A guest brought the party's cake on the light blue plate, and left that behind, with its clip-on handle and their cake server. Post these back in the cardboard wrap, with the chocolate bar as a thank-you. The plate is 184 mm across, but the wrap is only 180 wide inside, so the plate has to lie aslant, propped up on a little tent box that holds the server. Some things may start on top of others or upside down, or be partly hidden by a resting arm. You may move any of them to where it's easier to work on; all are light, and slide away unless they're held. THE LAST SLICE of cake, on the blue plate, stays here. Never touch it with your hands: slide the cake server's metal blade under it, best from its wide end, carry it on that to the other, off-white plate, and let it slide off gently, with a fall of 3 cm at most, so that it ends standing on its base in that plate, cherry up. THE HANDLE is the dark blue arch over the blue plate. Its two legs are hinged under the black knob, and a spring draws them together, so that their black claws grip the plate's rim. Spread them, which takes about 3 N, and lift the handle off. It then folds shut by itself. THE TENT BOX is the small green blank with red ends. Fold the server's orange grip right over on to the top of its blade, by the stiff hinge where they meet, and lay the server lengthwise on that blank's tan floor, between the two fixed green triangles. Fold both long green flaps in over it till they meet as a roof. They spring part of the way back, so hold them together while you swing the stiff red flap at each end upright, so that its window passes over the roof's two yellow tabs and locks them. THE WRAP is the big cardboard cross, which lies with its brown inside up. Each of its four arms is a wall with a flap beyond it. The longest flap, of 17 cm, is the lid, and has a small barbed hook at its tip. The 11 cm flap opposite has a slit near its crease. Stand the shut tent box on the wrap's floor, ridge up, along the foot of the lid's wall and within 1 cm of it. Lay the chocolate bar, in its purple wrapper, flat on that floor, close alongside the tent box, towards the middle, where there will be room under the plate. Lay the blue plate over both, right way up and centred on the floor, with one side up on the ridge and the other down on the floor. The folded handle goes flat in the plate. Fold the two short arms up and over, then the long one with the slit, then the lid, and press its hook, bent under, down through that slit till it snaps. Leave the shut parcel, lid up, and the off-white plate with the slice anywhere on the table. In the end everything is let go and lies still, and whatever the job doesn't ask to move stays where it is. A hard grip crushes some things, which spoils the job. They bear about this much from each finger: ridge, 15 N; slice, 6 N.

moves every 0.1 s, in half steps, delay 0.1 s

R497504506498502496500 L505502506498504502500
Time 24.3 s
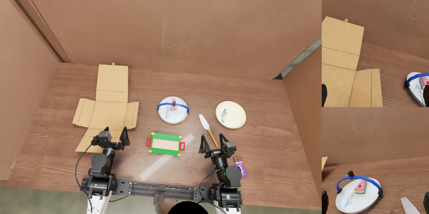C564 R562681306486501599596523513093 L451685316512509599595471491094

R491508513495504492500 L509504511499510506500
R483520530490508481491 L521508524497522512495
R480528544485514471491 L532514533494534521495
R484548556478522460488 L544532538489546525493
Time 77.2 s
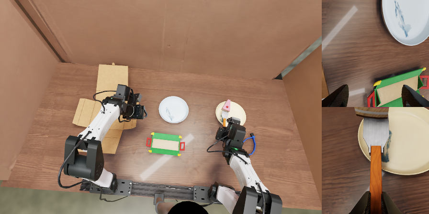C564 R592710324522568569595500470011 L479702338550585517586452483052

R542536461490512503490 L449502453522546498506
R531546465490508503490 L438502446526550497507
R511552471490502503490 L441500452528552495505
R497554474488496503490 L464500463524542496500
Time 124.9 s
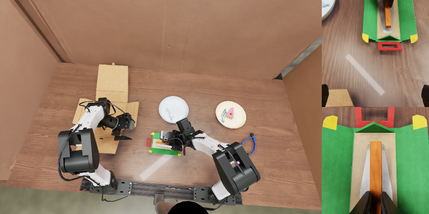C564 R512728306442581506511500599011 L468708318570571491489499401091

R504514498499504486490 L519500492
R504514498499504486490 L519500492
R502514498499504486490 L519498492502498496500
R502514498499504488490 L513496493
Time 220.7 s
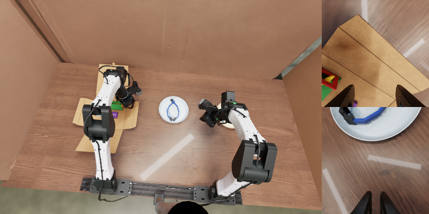C564 R560707335456587522562512577005 L461712356521597489564478426041

R497456494521478512500 L593484521490440483495
R496458498517486510500 L594484518490440483495
R496460500515492509500 L595482522490440483500
R496462502513496507500 L592482519488440483500
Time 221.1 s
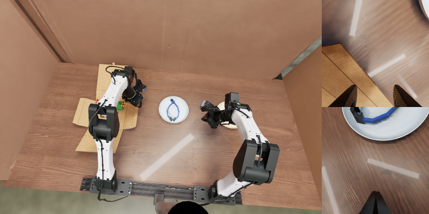C564 R560706334451585521554510584000 L473712358529595490580471447036

R498462502513498507500 L592484519488440483500
R498462502513498507500 L592482519488440483500
R498462500511498507500 L588488513484440484500
R498462500511498507500 L581494508482440482500
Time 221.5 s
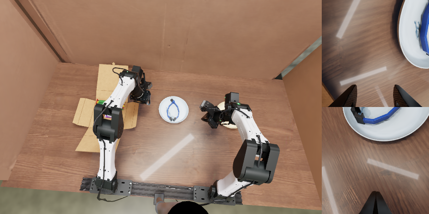C564 R560706334451585522554510584000 L486711361536593496589464471036

R498462500511498507500 L565510503484454486500
R498462502513498507500 L548522493485470491500
R498462502513498507500 L537524492489482495500
R498468502511498507500 L529520493491490495500
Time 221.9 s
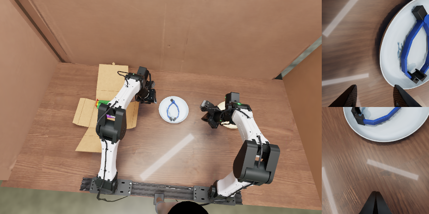C564 R560705334451584522554509584000 L494713363541591500591459490036

R498474500509498505500 L523520490492494497500
R498476500507498505500 L521518492494496497500
R498478500507498505500 L521518492
R498476500507498505500 L521518492
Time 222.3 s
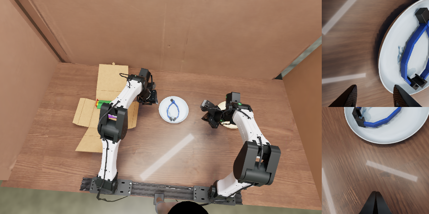C564 R560704334450583523553509584000 L495716363541591500591459494036

R498478502506498503500 L519516492
R500478502506498503500 L519514492
R500478502508498503500 L519514492
R500478504508500503500 L517510492
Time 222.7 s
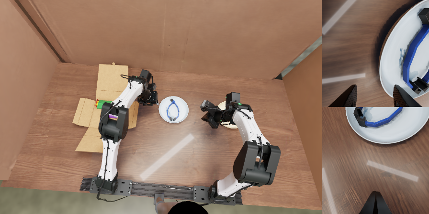C564 R560704334450583522553509584000 L496719363541591500591459494036

R500478504508500503500 L515508492
R500478504508500503500 L515504492
R500478504508500503500 L515502492
R500478502508500503500 L515502492
R500478504508500503500 L515502492
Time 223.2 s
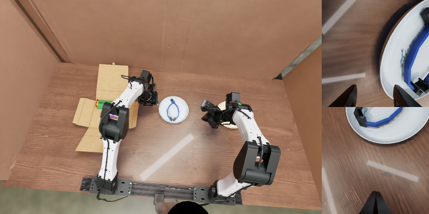C564 R560704334450583523553509584000 L496720363541591499591459494036

R498480502506500503500 L515502492
R498484502504500504500 L516500494
R498486502504500504500 L516500494
R498486502504500504500 L516498494
R498486502504500504500 L516498494
R500486502504500504500 L516500494
R500486502504500504500 L516498494
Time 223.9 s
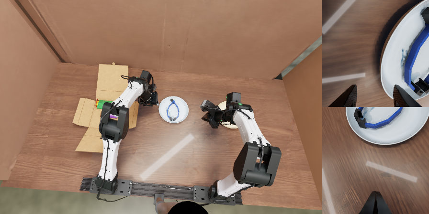C564 R560703334449583523553508584000 L496720363541591499591459494036

R500486502 L516500494
R500486502 L516498494
R498486502 L516500494
R500488502 L516500494
R500486502 L516498494
R500488502 L516500494
R500486502 L516498494
R500486502 L516500494
R500488502 L516500494
R500488502 L516498494
R500488502 L516498494
R500488502 L516500494
R500488502 L517502494
R500488502 L519506494
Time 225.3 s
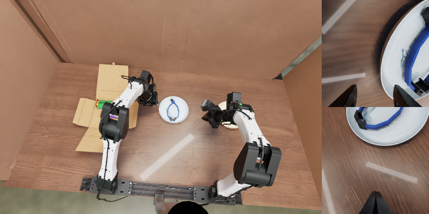C564 R560703334449582524553508584000 L496720363541591499591459494036

R500492502 L525516493
R500494502 L529528491
L529534489
L527532489
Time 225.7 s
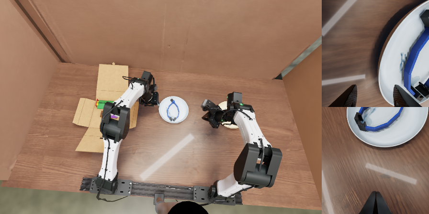C564 R560702334448582525553508584000 L498722363542591500591458494036

L525524489
L519514492
L519512492
L519514494
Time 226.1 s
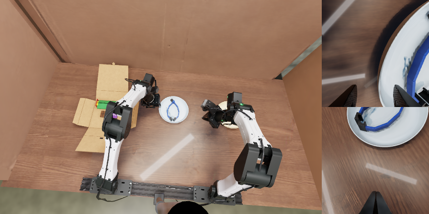C564 R560702334448582525553508584000 L500726363542591499591458494036

R500496502 L521518492
R500496502 L519518490
R500498502 L519514490
R500498502 L517512492
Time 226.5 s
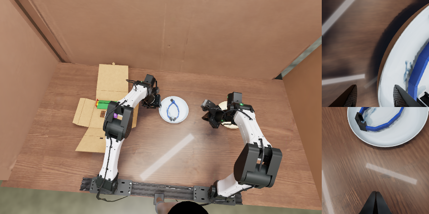C564 R560702334448582525553508585000 L501728363542591499591458494036

L515508492
L515506492
L513504493
L513504493
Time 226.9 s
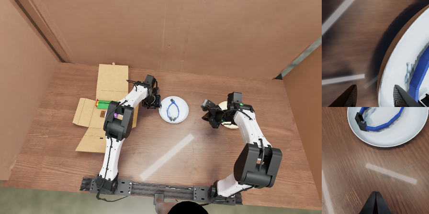C564 R560702334448582525553508585000 L501729363542591499591458494036

L513504493
L513502493
L513502493
L513504493
L513502493
L513502493
L513502493
L513502493
L513502493
L513502493
L513502493
L511502493
L510502495
L510502495
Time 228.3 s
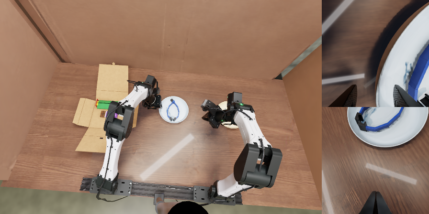C564 R560702334448582525553508585000 L502729362542591499591458495036

L510502495
L510502495
L510502495
L510500495
L510500495
L510502497
L510502495
L508496497
L504490498
L500474500
L494458503
L493420509
L494384519508500495500
L494360525513500493500
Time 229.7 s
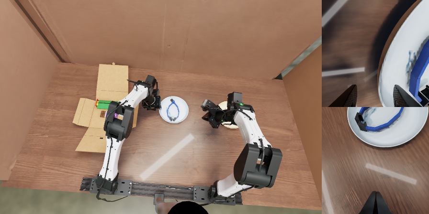C564 R560702334448582525553508585000 L501727359540592493592460497036

L493344527517500492500
L482346524521502490500
L472352523523504490500
L459382512523518494493
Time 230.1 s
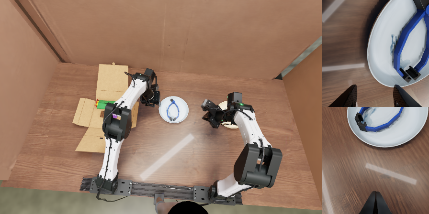C564 R560702334448582525553508585000 L499713359539592491592461498036

L450408507526534497493
L440434502528546501494
L430448499530552503500
L421454498533554505495
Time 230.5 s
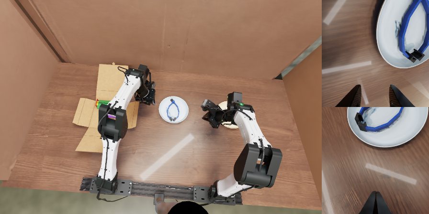C564 R560702334448582525553508585000 L491708358537592488591461484027

L414460489531556507500
L414468483527558507500
L413474479525558509500
L414476481525560509494
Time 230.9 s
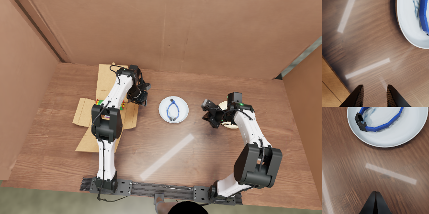C564 R560702334448582525553508585000 L479708356532594488584466458023

L412474481525560509494
L412472483525560509495
L412474483525558509500
L414476485525560509500
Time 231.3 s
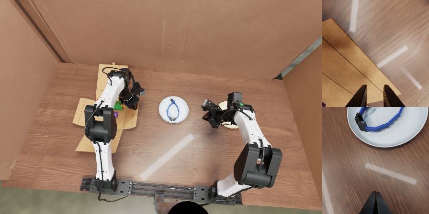C564 R560702334448582525553508585000 L466710351525596485571471435016

L414478487527560511500
L412478489527560511494
L412476485525560511494
L412478487523558512500
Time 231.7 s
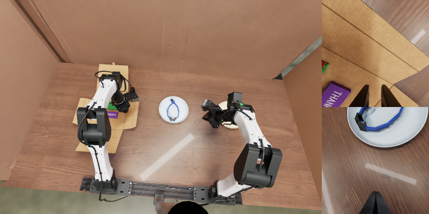C564 R560702334448582525553508585000 L453713347517598486551479417011

L412480485523558512500
L414480485523560512500
L414480485521560512500
L420482488522560514500
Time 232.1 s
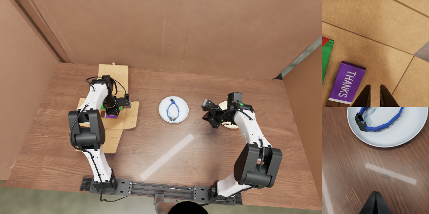C564 R560702334448582525553508585000 L440715344510599490528487405010

L427488489522560514500
L436496488517550512490
L447502489515540511490
L459510494511526507500
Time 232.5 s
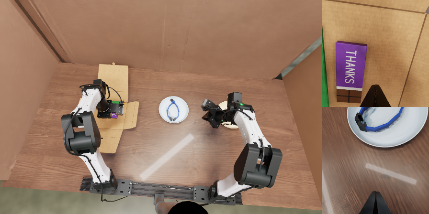C564 R560702334448582525553508585000 L430719342504600495504495400000

L472514497509516505500
L480502500508508503500
L486508499506504501500
L488512501
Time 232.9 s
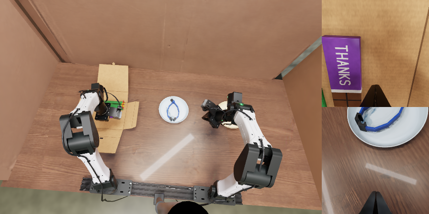C564 R560702334448582525553508585000 L427724341502600498495498400000

L490516501
L492514497
L493516495
L493518495
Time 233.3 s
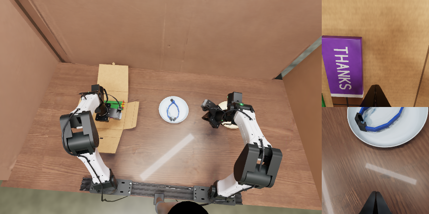C564 R560702334448582525553508585000 L426727342501600500495500400000

L494518497
L492518497
L492516497
L494514497
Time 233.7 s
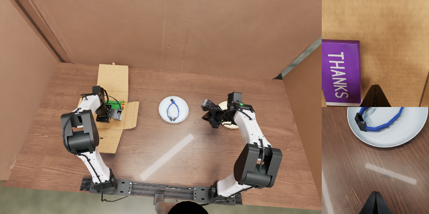C564 R560702334448582525553508585000 L426730342501600500495500400000

L493508495
L492504497
L492500497
L492500499
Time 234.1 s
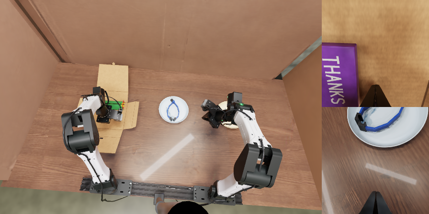C564 R560702334448582525553508585000 L426731342501600500495500400000

L492500499
L492500499
L492500499
L492500499
L494500499
L496500498
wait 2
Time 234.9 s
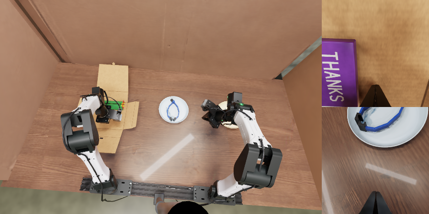C564 R560702334448582525553508585000 L426731341501600500495500400000

hold
hold
L500498500500500500514
L500498500500500500508
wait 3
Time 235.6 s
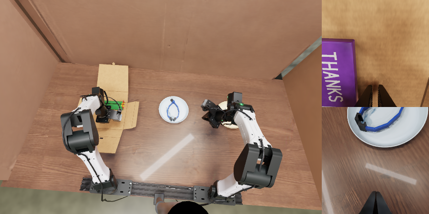C564 R560702334448582525553508585000 L426731341501600500495500400006

hold
hold
L500498502500500502516
L500498502500500500516
L500500500500500500508
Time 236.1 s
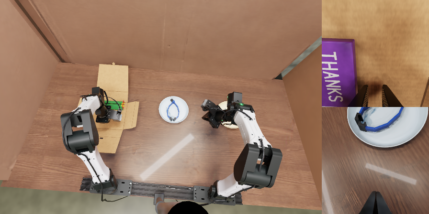C564 R560702334448582525553508585000 L425731341501600500495500400018

hold
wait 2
L500500500500500500509
L500498502500500500509
hold
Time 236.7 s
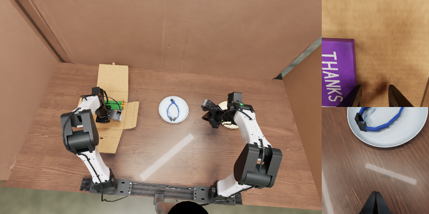C564 R560702334448582525553508585000 L425731341501600500495500400028

hold
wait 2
L500498502500500500508
L500498504500500500508
L500498504
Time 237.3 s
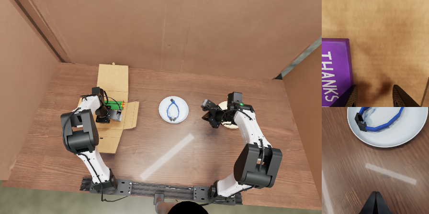C564 R560702334448582525553508585000 L425731341501600500495500400036

L500498504
L500498504
L498498504
L500498504502500502508
L500498504502500502508
L500498502
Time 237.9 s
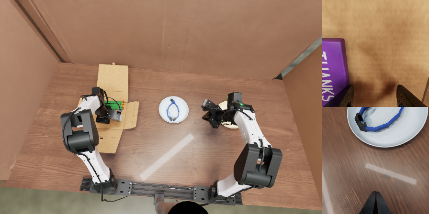C564 R560702334448582525553508585000 L425731341501600500495500400044

L500500502
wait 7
L500496500
L500490500
L500472500
L500452502
L501418508
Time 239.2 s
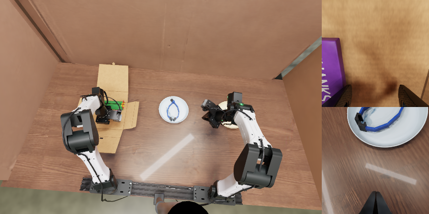C564 R560702334448582525553508585000 L425731340501600498495498400046

L498386518510500501500
L511378529512496501500
L526388534514490501500
L543420532508474497500
